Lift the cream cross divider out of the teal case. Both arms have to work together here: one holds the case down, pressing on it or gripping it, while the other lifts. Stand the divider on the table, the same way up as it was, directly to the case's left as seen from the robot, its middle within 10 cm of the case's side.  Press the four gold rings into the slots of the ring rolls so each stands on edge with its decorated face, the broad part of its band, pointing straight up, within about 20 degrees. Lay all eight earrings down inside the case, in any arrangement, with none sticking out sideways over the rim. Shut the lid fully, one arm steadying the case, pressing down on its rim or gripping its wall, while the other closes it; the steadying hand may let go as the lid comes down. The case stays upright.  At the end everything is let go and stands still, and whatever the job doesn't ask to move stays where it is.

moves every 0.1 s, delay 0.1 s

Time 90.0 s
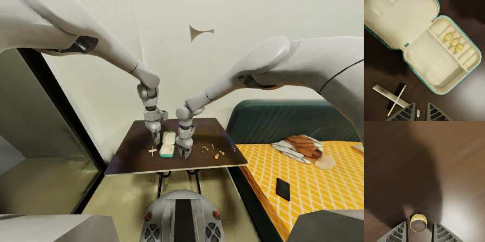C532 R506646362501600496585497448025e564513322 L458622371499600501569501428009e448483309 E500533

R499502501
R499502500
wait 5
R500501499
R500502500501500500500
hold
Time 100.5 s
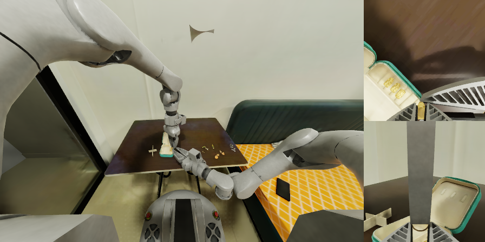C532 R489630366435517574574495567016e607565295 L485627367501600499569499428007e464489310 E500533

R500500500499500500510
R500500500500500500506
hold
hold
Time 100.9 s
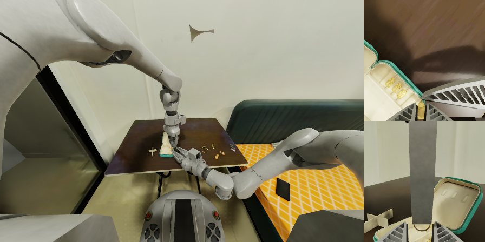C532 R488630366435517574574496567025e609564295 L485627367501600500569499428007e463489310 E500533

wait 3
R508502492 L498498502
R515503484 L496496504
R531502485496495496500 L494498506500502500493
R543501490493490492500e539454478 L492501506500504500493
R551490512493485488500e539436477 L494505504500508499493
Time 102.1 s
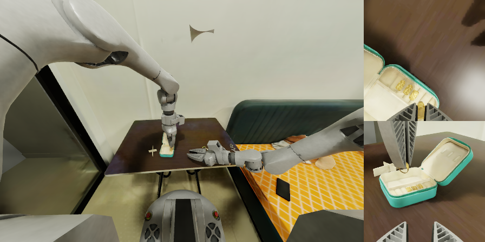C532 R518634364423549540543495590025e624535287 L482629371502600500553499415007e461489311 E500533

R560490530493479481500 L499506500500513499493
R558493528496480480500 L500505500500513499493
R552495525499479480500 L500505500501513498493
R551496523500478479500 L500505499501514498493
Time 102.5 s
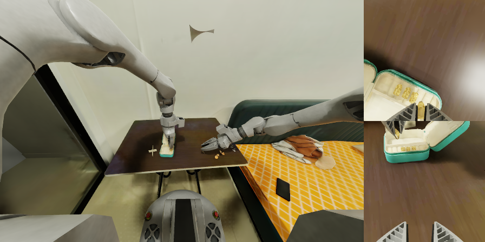C532 R541631374431572513513494599025e619526295 L481632371503600500536499407007e459489312 E500533

R551499521499478479500 L500504500500514499493
R549500519500479480500e469512533 L501504500500513499493
R549502518501479480500 L501505500500513498493
R550502518503479481500 L500505498500512498493
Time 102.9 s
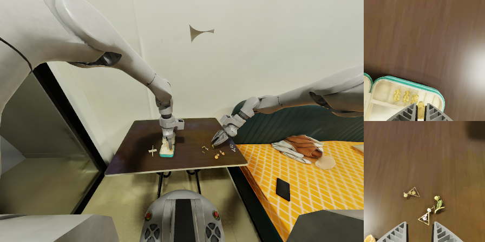C532 R563630382454589496481495598025e608528307 L481634372504600500517500402007e457489312 E500533

R549502518506478481500 L500505498500511499493
R549503517508478481500 L500504498500509499493
R548501518508478482500 L501504499500508499493
R544501517507480483500e479523508 L500503499500506499493
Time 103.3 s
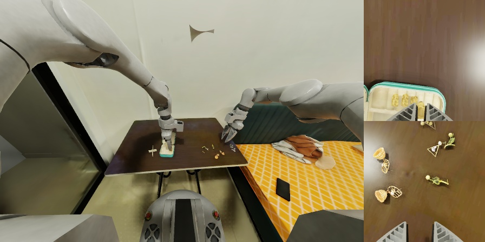C532 R584629390482598497451493587025e598536313 L481635372505600501504500400007e456490312 E500533

R542503515506481484500 L500503498500505500493
R530501512504485489500 L500503498499505500493
R518499509502490494500 L501502498499505500493
R508498507501495498500
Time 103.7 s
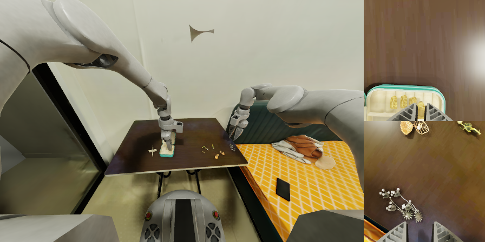C532 R598631395500600504433497575025e594540315 L481636372506600500498500400007e456490312 E500533

R501499503
R498499501
hold
hold
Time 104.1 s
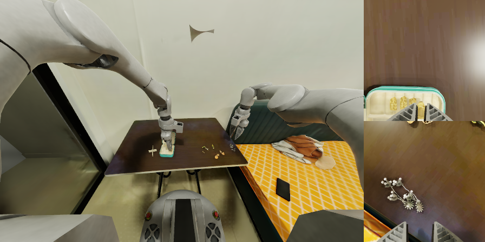C532 R598630395501600505432497574025e594540315 L481636372506600500497500400007e456490312 E500533

hold
hold
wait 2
R500500500500500500500 L499503500
L499505500
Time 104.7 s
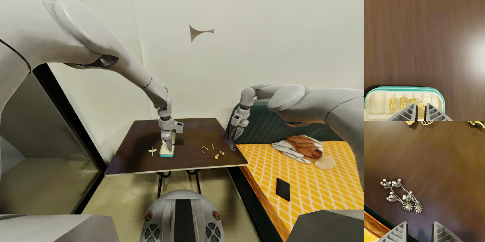C532 R598630395500600505432497574025e594540315 L481637371506600499496500400007e456491313 E500533

L500504500
L500503501
L500504502
L500505502
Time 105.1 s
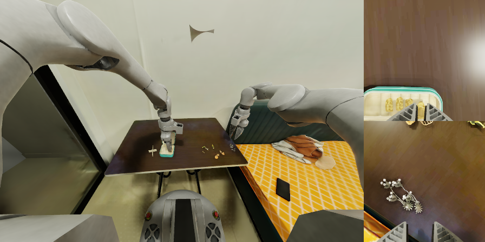C532 R598630395500600505432497574025e594540315 L481638371506600499496499400007e456492313 E500533

L501505502
L501505502
L500505502
L500503502
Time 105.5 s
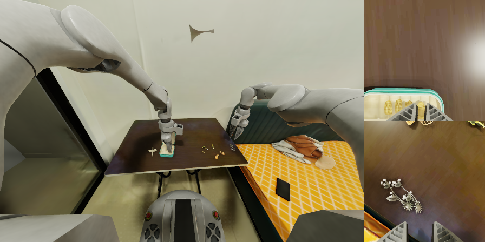C532 R598630395500600505432497574025e594540315 L481640371506600499496499400007e456493314 E500533

L500501502
hold
hold
hold
hold
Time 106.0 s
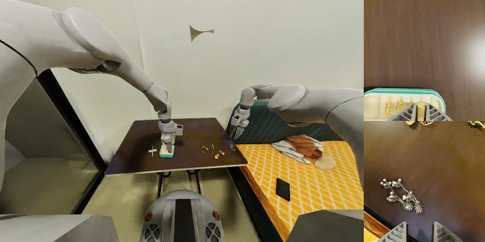C532 R598630395500600505432497574025e594540315 L481640371506600499496499400007e456493314 E500533

hold
hold
R500500500500500500521 L500501500501500499514
R500500500500500500521
R500500500500500500512
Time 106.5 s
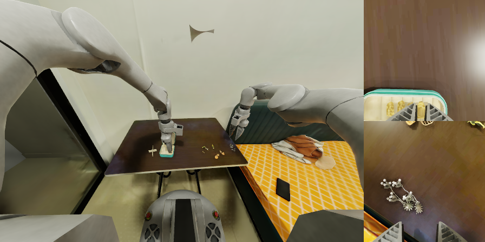C532 R598630395500600505432497574043e594540315 L481641371506600500496500400017e456493314 E500533

L500498501500500500493
L500499501500500500492
L500499500500500500495
hold
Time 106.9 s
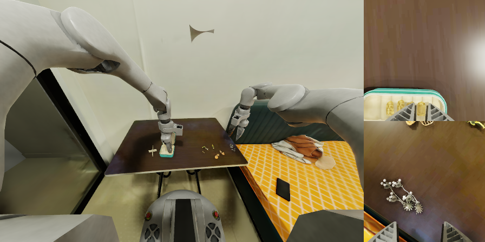C532 R598630395500600505432497574045e594540315 L481641371506600500496500400010e456492313 E500533

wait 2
R500504500500490500500 L500489500
R499507498502480499500 L500478500
R499505497501486499500 L500483501
R498502498500496500500 L501493501
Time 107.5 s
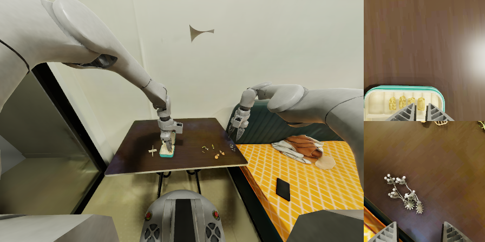C532 R597632395500600507421496561045e594540315 L481635372506600500496501400010e455490312 E500533

R501502499
R502502499
R501502499
R501502499
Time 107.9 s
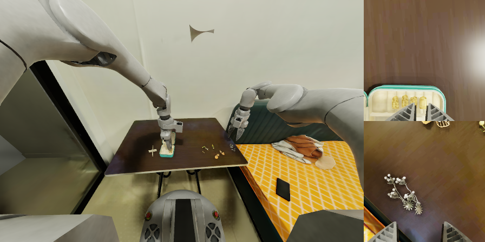C532 R598631395500600507421496561045e594540315 L481635372506600500496500400010e455489312 E500533

R501502499
R501502499
hold
hold
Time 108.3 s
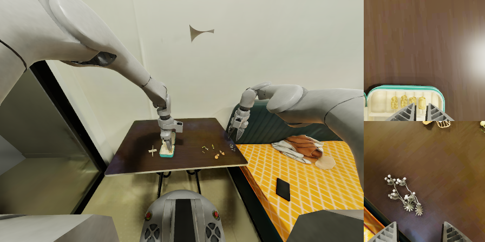C532 R598632394500600507421496561045e593540315 L481635371506600500496500400010e455489312 E500533

R500504499501490499500 L500493500
R500504499501490499500 L500493500
R496501499500496500500e502491501 L500496500
Re503491500
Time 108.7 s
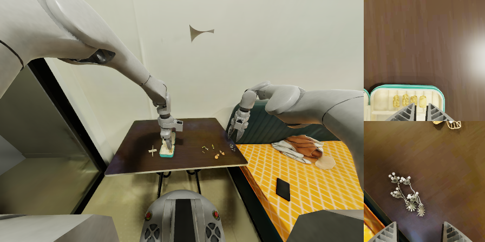C532 R599634393501600507416497554045e594540315 L481633371506600500496500400010e455488311 E500533

R495497503
R496498503
R497498502
hold
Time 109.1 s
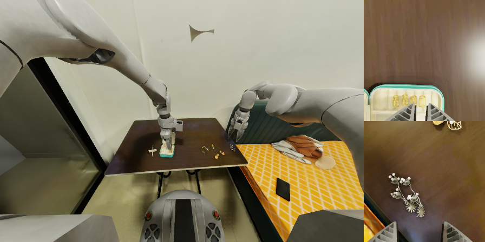C532 R598633394501600508416497553045e594538315 L481633371506600500496500400010e455488311 E500533

hold
hold
hold
hold
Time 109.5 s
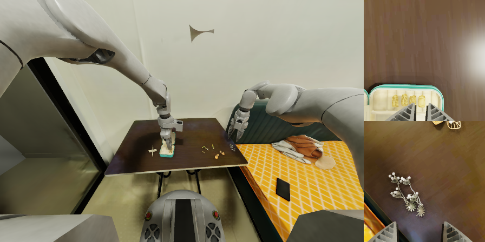C532 R598633394501600508416496554045e594540315 L481633371506600500496500400010e454487311 E500533

R500502493499497500494 L487491502499490501500
R500503486499494499494 L474480503499481502500
R499507485499479500500e496500502 L463478507500474504500
R502516483498464499500e492460510 L459482508500471504500
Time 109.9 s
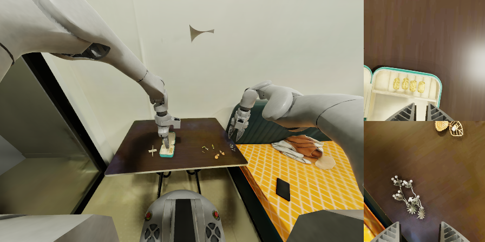C532 R598634391502600507411498546039e593542315 L473628371504600499519498402010e453485310 E500533

R496512485497454502500e487434514 L460485508500473504500
R495508484496445503500e485432513 L464487508500476503500
R497505483494444502500e487441511 L473490507501483502500
R495501482493443503500e489450508 L480493506501488502500
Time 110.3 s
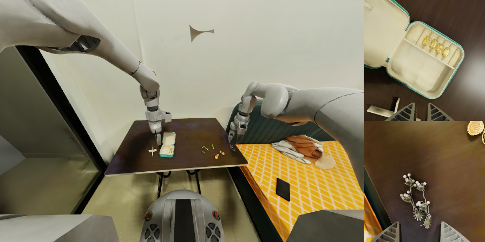C532 R600639392502600509403500523039e591535317 L459622372501600499551499414010e450483309 E500533

R492498480492451503500e491461506 L489496504500494501500
R488495479492461504500e493470504 L494499503
R487495481492473504500e496479502 L497500501
R490496488495486503500e497489501 L497501501
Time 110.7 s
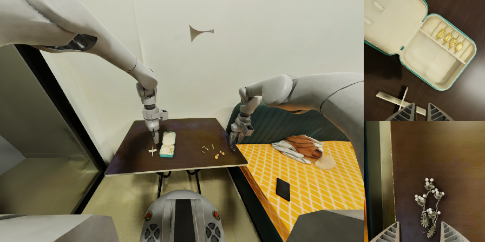C532 R599639387498600503401498484039e589527318 L457621372501600499555499417010e449483308 E500533

R493499498499496501500e500495500 L497501501
R498499500 L497501501
L498501501
hold
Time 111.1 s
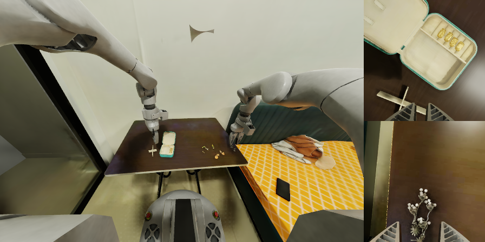C532 R598639387497600502402497481039e588525319 L457621373500600499555499417010e449483308 E500533

hold
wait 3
R500509494500508500507
R500518488500515499507
R502517487499511499500
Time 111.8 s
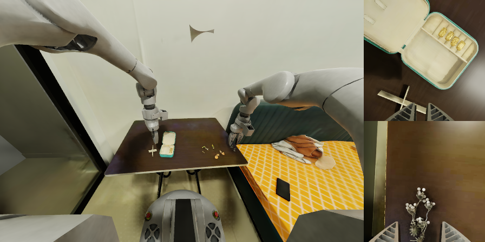C532 R597642386497600503400498491045e590526318 L456621373500600499555499417010e449483309 E500533

R503511493499503500500e509511496
R500508498e506514497
R505509495
R503507496
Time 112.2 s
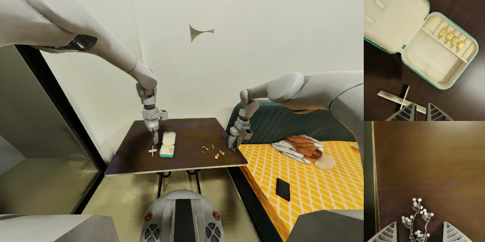C532 R598645384497600503400497494045e592528317 L456621373500600499555499417010e449483309 E500533

R501504498
R501503498
R500502498e503505499
R499502498
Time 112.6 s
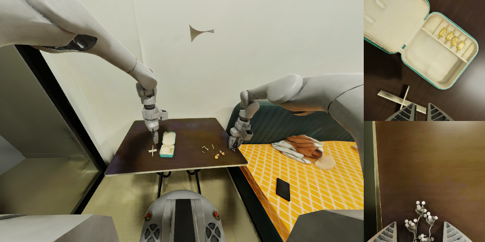C532 R597646385497600503400497493045e592529317 L456621373500600499555499417010e449483309 E500533

R503502496
R502502497
R498501499
hold
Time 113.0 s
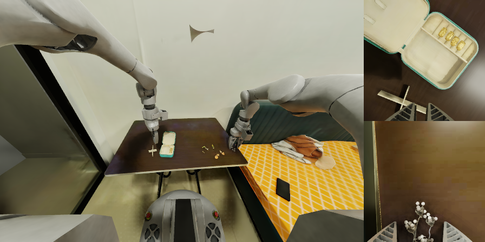C532 R598646384497600503400497494045e592530317 L456621373500600499555499417010e449483309 E500533

hold
hold
hold
R501500500500500500495
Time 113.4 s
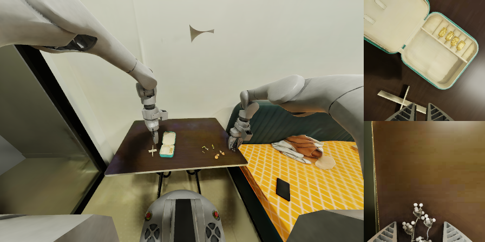C532 R598646384497600502400498494044e592531317 L456621373500600499555499417010e449483309 E500533

R501500500500500500495
R500500500500500500492
R499500500500500500492
R499500500500500500492
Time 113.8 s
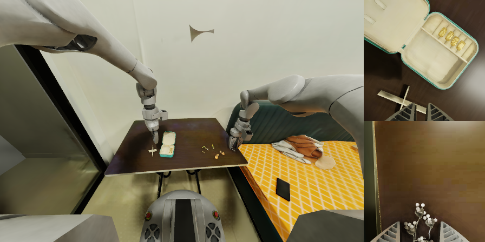C532 R598646384498600503400498494034e592531317 L456621373500600499555499417010e449483309 E500533

R499500500500500500492
R499500500500500500492
R499500501500500500492
R499500501500500500492
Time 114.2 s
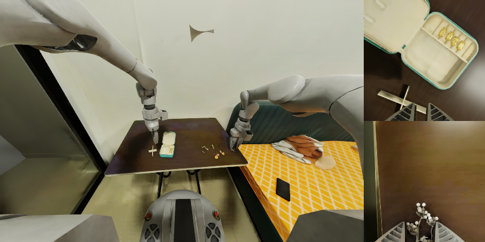C532 R598646384498600502400498494027e592531317 L456621373500600499555499417010e449483309 E500533

R499500501500500500495
R500501499500500500495
R500500500500500500506
hold
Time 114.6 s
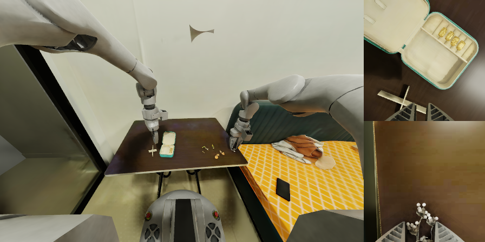C532 R598646384498600503400498494027e592530317 L456621373500600499555499417010e449483309 E500533

R500496501
R500494499
R499479500
R498467501
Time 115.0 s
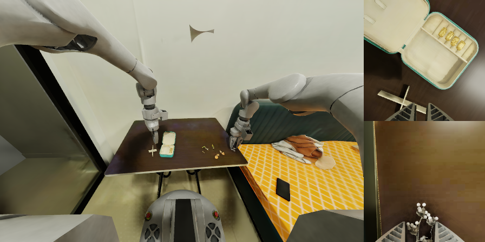C532 R597641384498600502400498494027e593527317 L456621373500600499555499417010e449483309 E500533

R497470502
R496479501
R498489500
R499495500
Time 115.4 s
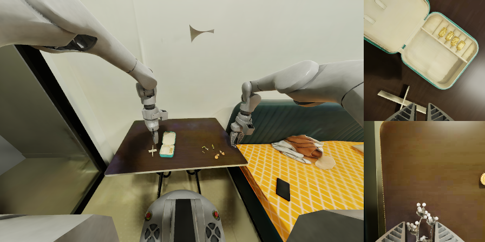C532 R596635384498600502400498494027e593522316 L456621373500600499555499417010e449483309 E500533

hold
hold
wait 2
R476500498500501502500 L484488498505507489500
R452500497500501504500 L467475495509513478500
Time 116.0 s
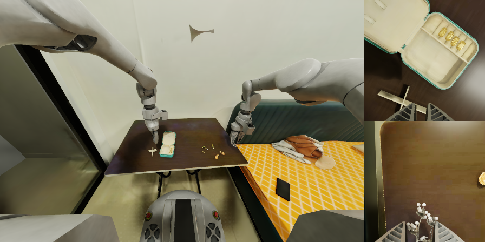C532 R590635382496600502400496496027e593519316 L450620372508600502548498413010e435481303 E500533

R444498497501500504500 L466464493511515471500
R443497497501500503500 L470461495512515469500e389513446
R443497497501500503500 L475463497511514471500e406533451
R443498498501500503500 L471468497510512472500e428545461
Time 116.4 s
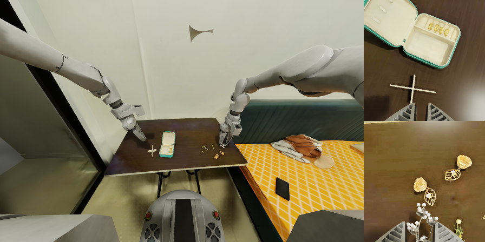C532 R569634381491600502401491496027e591515316 L438609369541591509529497404010e407482290 E500533

R443498497500500503500 L477477499508508479500
R442499497500500503500e487497505 L482485499505505486500
R442499497501500503500e487498505 L492493499502503493500
R444501495500501503500 L498498500e488515492
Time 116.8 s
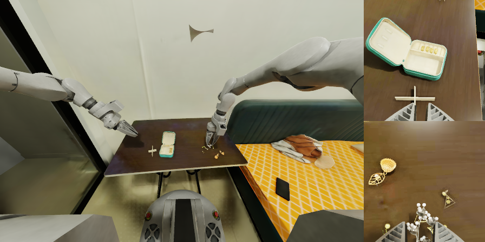C532 R542633379485599503401485498027e585512318 L430602369560579512519500402010e391494282 E500533

R444501495500501503500 L502499500e489512491
R443501496501500503500 L499504496
R442502495500500503500 L500502497
R442501495500501503500
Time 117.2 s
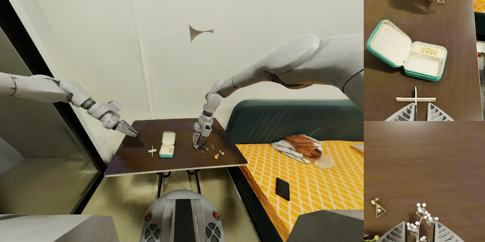C532 R518632377479598503402479499027e577512320 L430603368560579511520499402010e389497280 E500533

R443502496500501503500 L502497501
R443503495500500503500 L502497501
R443503495501500503500
R442503495501501503500 Le496505496
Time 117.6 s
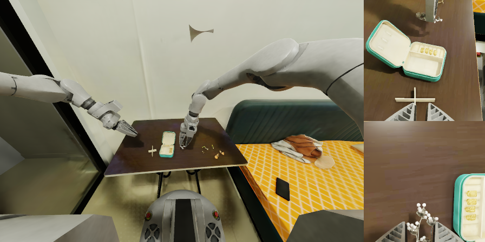C532 R494632375474596504403474500027e567515322 L431602369560579512520500402010e389497280 E500533

R444503496500501505500 Le496505496
R447504496500500506500 L498505497
R459509497500500508500 L498503499
R467513497501500511500
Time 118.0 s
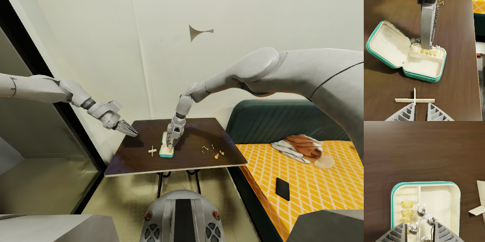C532 R476633373466594504406466501027e561519323 L431602368560579512520499402010e388498279 E500533

R482517500501501507500
R491519499
R494517500
R494513500
